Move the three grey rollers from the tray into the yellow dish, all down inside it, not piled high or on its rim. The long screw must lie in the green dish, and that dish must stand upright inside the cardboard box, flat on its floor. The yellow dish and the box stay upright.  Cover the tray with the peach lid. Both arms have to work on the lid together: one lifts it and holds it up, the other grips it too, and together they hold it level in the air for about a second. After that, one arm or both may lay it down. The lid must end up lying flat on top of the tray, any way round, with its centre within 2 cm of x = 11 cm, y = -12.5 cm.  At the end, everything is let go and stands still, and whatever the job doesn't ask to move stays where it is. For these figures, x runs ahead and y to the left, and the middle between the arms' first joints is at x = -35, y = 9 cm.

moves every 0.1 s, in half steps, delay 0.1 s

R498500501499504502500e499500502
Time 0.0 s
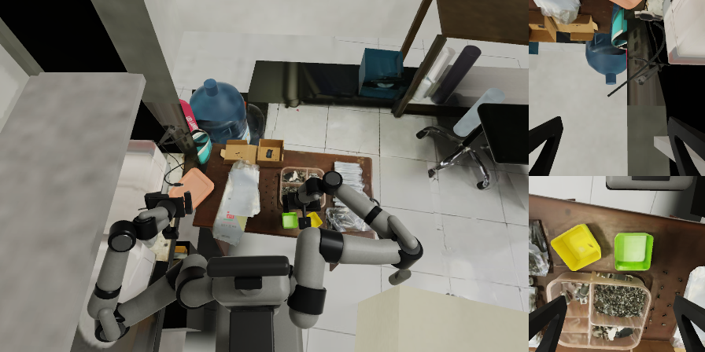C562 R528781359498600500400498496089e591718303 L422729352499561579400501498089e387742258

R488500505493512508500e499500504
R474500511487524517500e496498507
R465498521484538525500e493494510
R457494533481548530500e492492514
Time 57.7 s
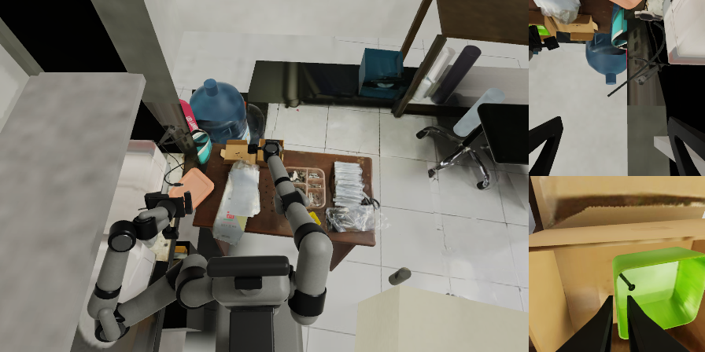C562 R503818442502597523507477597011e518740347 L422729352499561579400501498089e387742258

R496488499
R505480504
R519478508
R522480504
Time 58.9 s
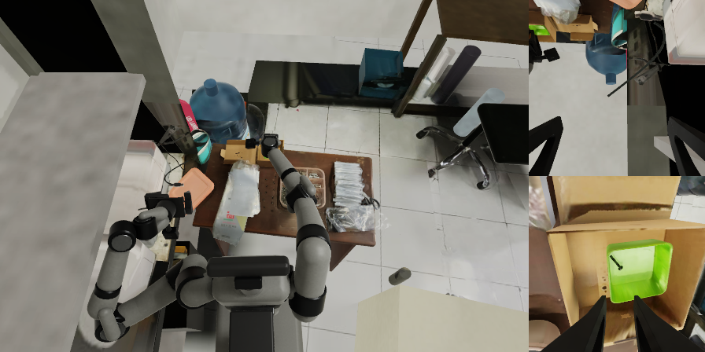C562 R501806442502597523505477597029e524731348 L422729352499561579400501498089e387742258

R506492500
R507500498
R505500497
R505502497
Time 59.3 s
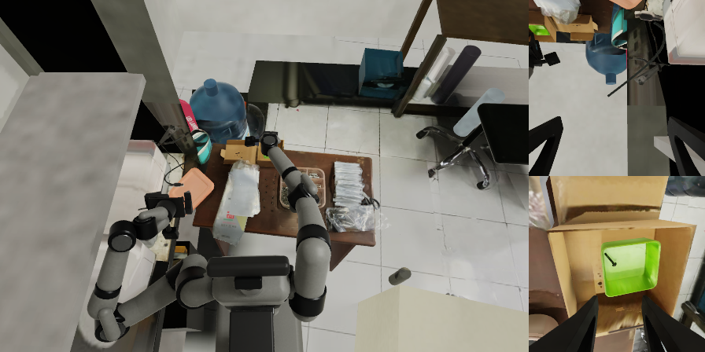C562 R501803443501597524506476597036e526730348 L422729352499561579400501498089e387742258

R506504495
R505500497
R504500499
hold
R496500499
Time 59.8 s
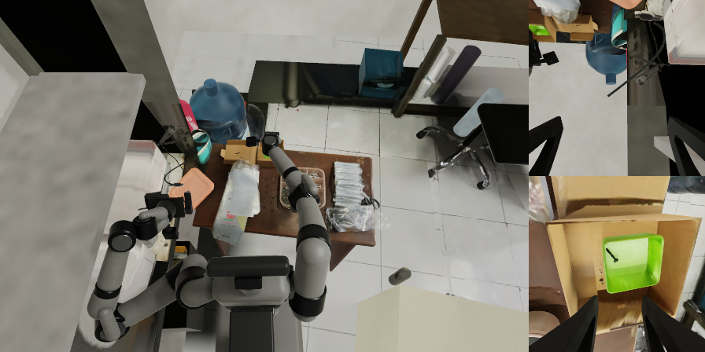C562 R502803442502597523506477597036e527730348 L422729352499561579400501498089e387742258

R496500499
hold
R504494499497502503500e506498500
R522478496495512509500e523492500
R546458493492524514500e549484498
R573438486487532517500e568476495
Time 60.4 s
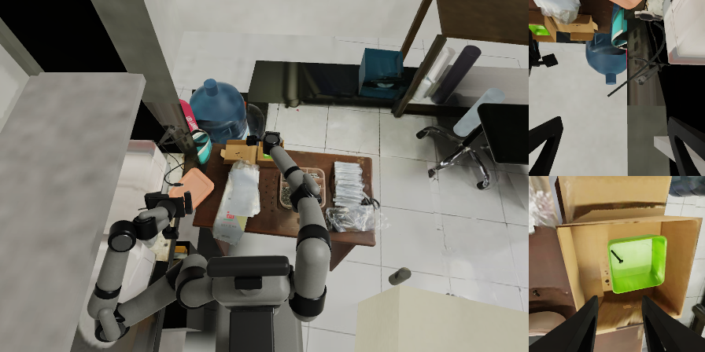C562 R503801441498598519512481597036e529729348 L422729352499561579400501498089e387742258

R575426472483534524500e582466491
R567420457479532527500e586460484
R556424444476530524500e581460480
R543432440477524522500e569462477
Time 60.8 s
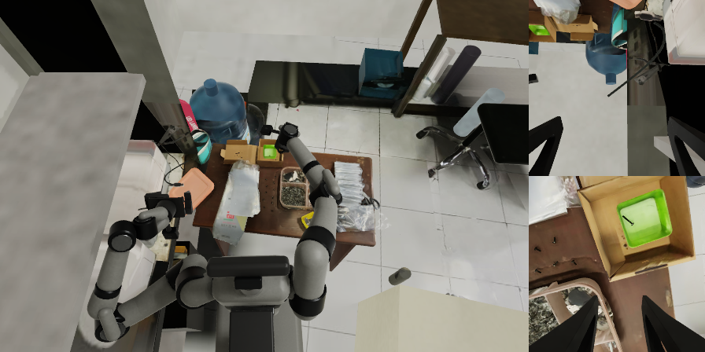C562 R514787433482598507536500593036e544723346 L422729352499561579400501498089e387742258

R528446446480516517500e554468478
R521466464486510511500e534478485
R510486486495504503500e514490494
R503498497
